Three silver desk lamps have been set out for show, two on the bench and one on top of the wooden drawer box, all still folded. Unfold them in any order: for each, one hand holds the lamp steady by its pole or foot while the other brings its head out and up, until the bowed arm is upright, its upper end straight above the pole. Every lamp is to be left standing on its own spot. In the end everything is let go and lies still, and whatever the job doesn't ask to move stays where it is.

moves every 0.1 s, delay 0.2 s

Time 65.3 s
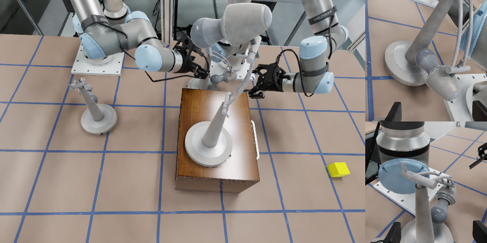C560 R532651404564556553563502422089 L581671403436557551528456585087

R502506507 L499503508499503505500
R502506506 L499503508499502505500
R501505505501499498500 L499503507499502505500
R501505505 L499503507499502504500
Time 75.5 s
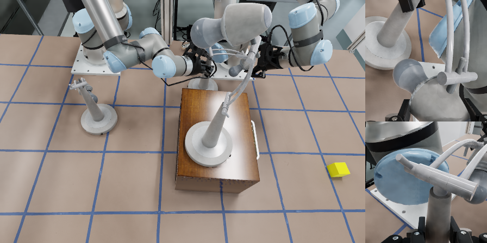C560 R543664418565550557566500425031 L584659420454571554508443582068

L504478500502497490490
L504476500501497489490
L503480500501497492490
L502480500501497492490
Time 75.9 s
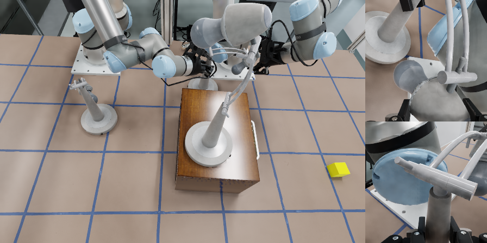C560 R543664418565550557566500425031 L585655420459573554502442581068

L502479500501497491490
L502478500501497490490
L501476500501497490490
L501480500501497492490
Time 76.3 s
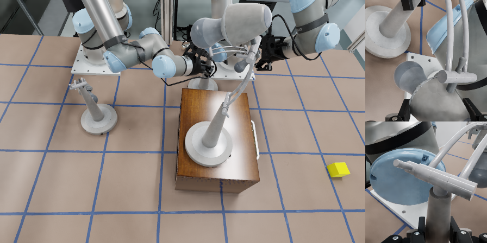C560 R543664418565550557566500425031 L586650420463576553495441581067

L500480500501497492490
L499479500501497491490
L499477500501497490490
L498476500501497489490
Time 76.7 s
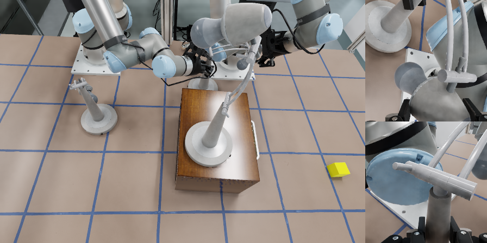C560 R543664418565550557566500425031 L586645420468578553489441580067

L498480500501497491490
L497480500501497491490
L497479500501497491490
L496478500500497491490
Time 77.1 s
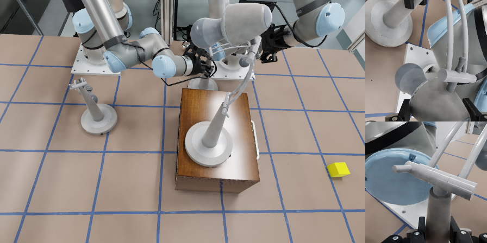C560 R543664418565550557566500425031 L586640420474581553482442579067

L495476500500497490490
L496481500500498492490
L495480500500498491490
L494480500500497491490
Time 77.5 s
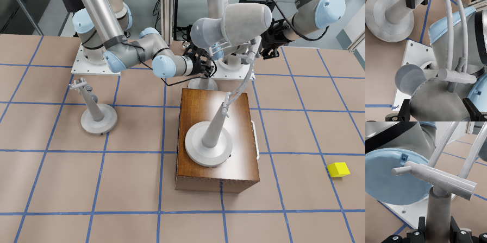C560 R543664418565550557566500425031 L585635420479583552475444579067

L493478500500497490490
L492477499500497490490
L494481500500497492490
L493481499500497492490
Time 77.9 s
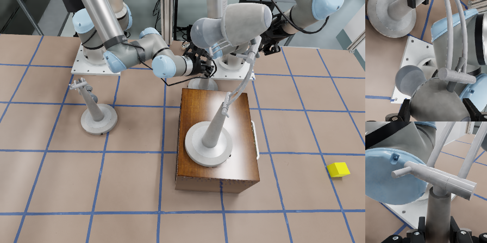C560 R543664418565550557566500425031 L584630420485584552469446578067

L492481499500497491490
L491480499500497490490
L490479499500497489490
L491483499500498491490
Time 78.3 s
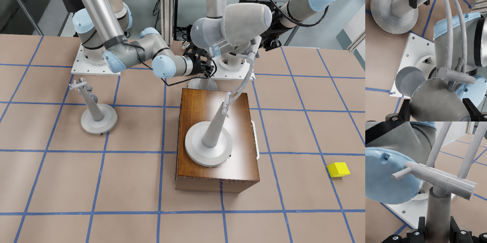C560 R543664418565550557566500425031 L582626420490585551463449578067

L490483499500498491490
L490482499499498491490
L488481499499497490490
L487480499499497490490
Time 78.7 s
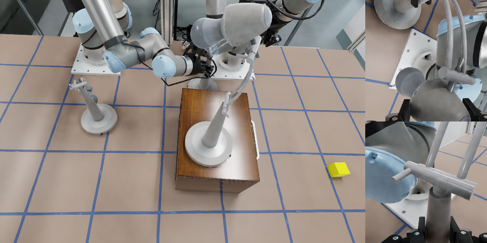C560 R543664418565550557566500425031 L580622419496586551458453577067

L489484499499498492490
L488484499499498492490
L488484499500498491490
L486483499500498490490
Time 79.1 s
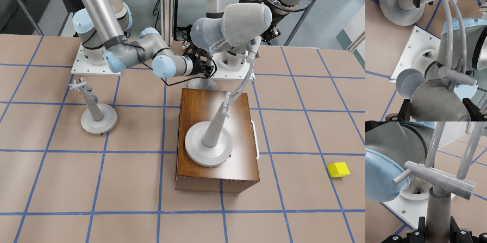C560 R543664418565550557566500425031 L578617419502587550452457577067

L485482499499497489490
L488485499499498491490
L487486499499498491490
L486486499499498491490
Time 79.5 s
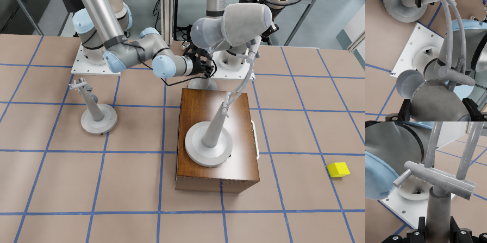C560 R543664418565550557566500425031 L575613419508587549447462576067

L484485499499498490490
L483484498499497490490
L486487499499498492490
L485487499499498491490
